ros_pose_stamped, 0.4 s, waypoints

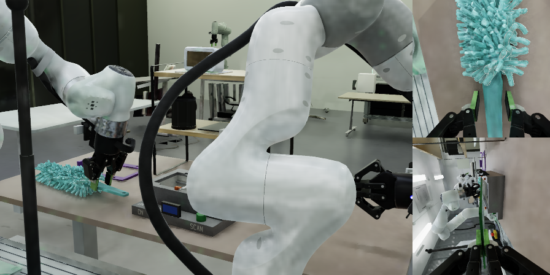R 354 -445 128, -2 100 -10, 1 -10 -100, 5. L 305 213 42, 6 31 -95, 99 -17 0, 45. Camera -639 -652 458, 85 47 -22, 49 -87 0
right_pose: {position: {x: 0.3536, y: -0.4447, z: 0.1278}, orientation: {x: -0.741, y: -0.008, z: 0.005, w: 0.672}}
right_gripper: {position: 0.0054}
left_pose: {position: {x: 0.3046, y: 0.2129, z: 0.0419}, orientation: {x: -0.755, y: -0.636, z: -0.123, w: 0.101}}
left_gripper: {position: 0.0454}

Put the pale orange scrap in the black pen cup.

right_pose: {position: {x: 0.3535, y: -0.4447, z: 0.1277}, orientation: {x: -0.741, y: -0.008, z: 0.005, w: 0.672}}
right_gripper: {position: 0.0000}
left_pose: {position: {x: 0.3068, y: 0.2035, z: 0.1032}, orientation: {x: -0.754, y: -0.639, z: -0.118, w: 0.097}}
left_gripper: {position: 0.0505}
